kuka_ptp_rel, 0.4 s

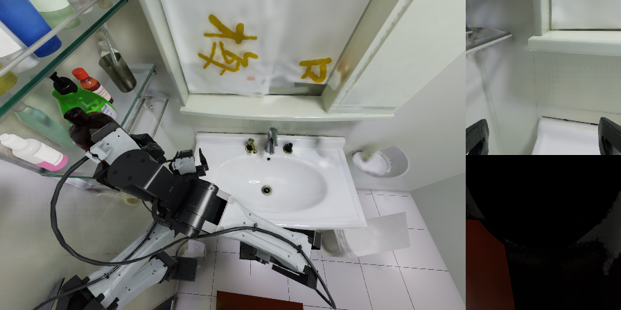R joints 73 83 110 -32 17 0, 252 138 530, 73 68 -10, 68 -73 2, 75. L joints -28 70 43 25 -43 0, 355 37 316, 100 2 -2, 2 -100 -2, 79. Camera 20 -94 828, 50 -5 -86, -16 -99 -4

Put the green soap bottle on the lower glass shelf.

R: PTP_REL {A1 0.17, A2 1.87, A3 2.05, A4 -0.41, A5 -0.57, A6 -0.16}
R: GRIP(52.4)
L: GRIP(79.6)
